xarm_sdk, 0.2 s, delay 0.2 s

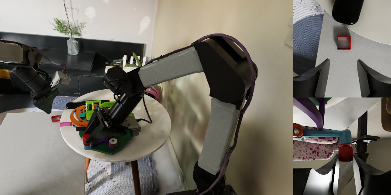R 203 3 103, -13 56 -82, -95 -30 -6, 24. L 472 171 25, 13 -47 -87, -97 -24 -1, 51. Camera -269 -20 560, 80 -24 -55, -21 -97 11
right.set_servo_cartesian([202.6, 3.2, 102.9, -175.8, 35.2, -70.2])
right.set_gripper_position(239)
left.set_servo_cartesian([472.4, 171.0, 25.0, -179.3, -29.3, -76.4])
left.set_gripper_position(502)

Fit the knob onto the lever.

right.set_servo_cartesian([202.8, 1.4, 94.6, -175.4, 34.2, -70.4])
right.set_gripper_position(0)
left.set_servo_cartesian([472.2, 170.7, 25.2, -179.3, -29.3, -76.4])
left.set_gripper_position(507)
